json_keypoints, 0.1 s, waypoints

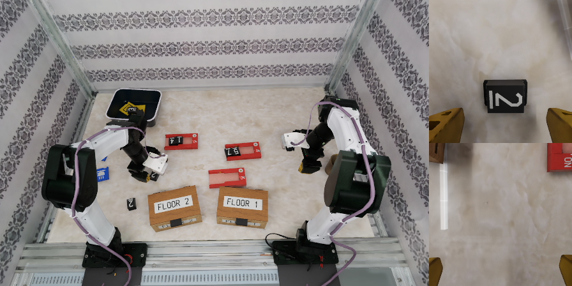R 279 -307 134, -2 32 -95, 100 6 0, 88. L 290 215 44, -4 -20 -98, -93 36 -3, 62. Camera -167 -41 893, 56 2 -83, -1 -100 -3
{"right": {"points": [280.5, -345.6, 248.0, 224.8, -310.3, 134.1, 332.5, -304.1, 134.5]}, "left": {"points": [295.3, 238.9, 161.3, 252.1, 229.9, 42.5, 328.5, 200.7, 45.1]}}

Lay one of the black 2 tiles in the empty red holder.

{"right": {"points": [279.6, -345.0, 248.2, 224.7, -309.2, 134.2, 332.3, -303.9, 134.9]}, "left": {"points": [298.2, 237.8, 149.0, 254.5, 227.5, 30.3, 331.9, 199.7, 32.8]}}
